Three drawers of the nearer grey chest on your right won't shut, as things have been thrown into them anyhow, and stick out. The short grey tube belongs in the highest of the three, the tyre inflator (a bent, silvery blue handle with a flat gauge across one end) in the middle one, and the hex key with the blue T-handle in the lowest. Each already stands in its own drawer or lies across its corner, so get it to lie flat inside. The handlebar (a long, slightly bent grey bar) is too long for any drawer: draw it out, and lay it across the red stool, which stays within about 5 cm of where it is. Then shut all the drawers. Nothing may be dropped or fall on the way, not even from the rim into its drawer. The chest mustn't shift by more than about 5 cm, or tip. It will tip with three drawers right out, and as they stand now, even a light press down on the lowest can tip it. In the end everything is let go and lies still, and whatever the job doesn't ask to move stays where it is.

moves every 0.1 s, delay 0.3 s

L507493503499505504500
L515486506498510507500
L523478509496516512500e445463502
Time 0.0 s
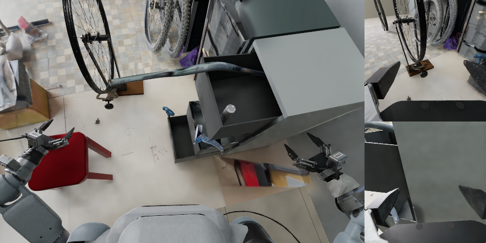C570 R612656292460529587591499542102e610671151 L386696315533529590594498466102e412716186

L528475511495520514500e433448506
L529476511495522516500
L529477510495522515500
L530470511495521516500e446425528
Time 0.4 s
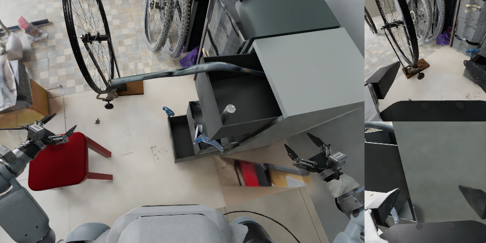C570 R612656292460529587591499542102e610671151 L392690317542534584588505453102e400709187

L532466511495521516500e450409529
L534463508495519515500
L534459506495517513500
L533454504497513511500
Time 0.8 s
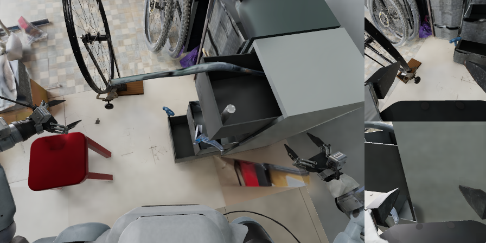C570 R612656292460529587591499542102e610671151 L407676322558553562562520424102e373678197

L530453503498509509500
L530452500498507506500
L529452499499504505500
L529450497499502503500
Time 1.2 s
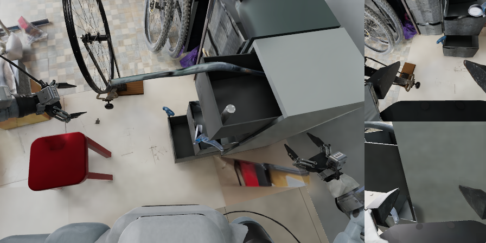C570 R612656292460529587591499542102e610671151 L422657324560566544539524411102e363640208

L531448495500502502500
L531447496500502502500
L531447496500502502500e524448504
L534450498500502502500e529446502
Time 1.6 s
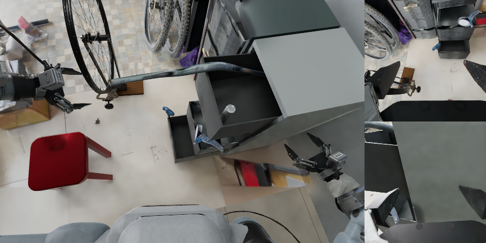C570 R612656292460529587591499542102e610671151 L436636323559571539532523408102e368614213

L534452499
L541460502500501502495
L549464505500502501495
L554477509500502501490e540459512
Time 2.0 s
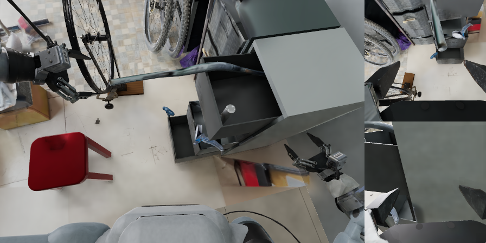C570 R612656292460529587591499542102e610671151 L450615322559572536529523407102e377594216

L556485512500501501492e543461511
L554499515500500502488
L555507517500500501491
L556516517499501501486
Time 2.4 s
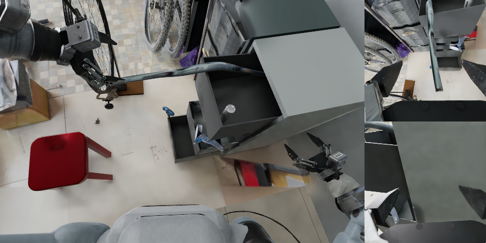C570 R612656292460529587591499542102e610671151 L472602324559573534526523406094e391579222

L556520517500501501490e540481520
L555523518500500501486e544481518
L551526519500500502490
L552525520499501501486
